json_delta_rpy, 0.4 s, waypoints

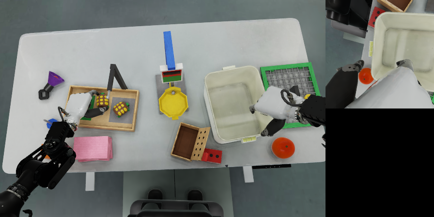R 341 -262 132, -18 9 -98, 95 28 -15, 60, tips 41 84 228, 50 164 224, 11 109 168, -6 123 161, -22 138 155. L 456 277 -38, 36 -49 -79, 84 55 4, 52, tips -45 86 231, -54 157 229, -16 105 170, 1 120 164, 17 134 159. Camera 160 -10 869, 29 5 -96, 1 -100 -5

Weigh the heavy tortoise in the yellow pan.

{"right": {"position": {"x": -0.1, "y": -0.1, "z": 0.0}, "thumb": {"thumb_x": -0.3, "thumb_y": -0.6, "thumb_z": 0.0}}, "left": {"position": {"x": -3.2, "y": -1.0, "z": 9.0}, "rotation": {"roll": -0.2, "pitch": 0.3, "yaw": -0.9}, "grip": 0.41, "middle": {"middle_x": 0.0, "middle_y": 0.0, "middle_z": -0.1}}}
